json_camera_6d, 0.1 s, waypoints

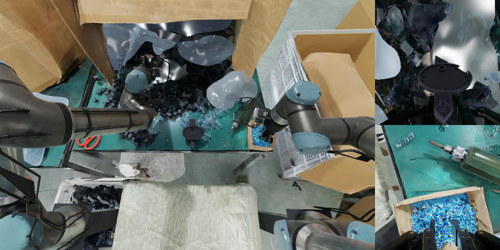R 334 43 730, 4 43 90, 30 -87 40, 29. L -212 -309 878, -7 -49 87, 5 87 49, 32. Camera 742, -4 -42 -91
{"right": {"position": [0.334, 0.043, 0.730], "rotation": [-0.953, -0.254, 0.163, 0.299, -0.868, 0.396], "gripper": 0.029}, "left": {"position": [-0.212, -0.309, 0.878], "rotation": [0.996, -0.077, 0.032, 0.052, 0.870, 0.490], "gripper": 0.032}}

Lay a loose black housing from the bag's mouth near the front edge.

{"right": {"position": [0.294, 0.024, 0.669], "rotation": [-0.955, -0.282, 0.091, 0.296, -0.913, 0.281], "gripper": 0.028}, "left": {"position": [-0.207, -0.289, 0.799], "rotation": [0.997, -0.076, 0.029, 0.052, 0.869, 0.492], "gripper": 0.000}}
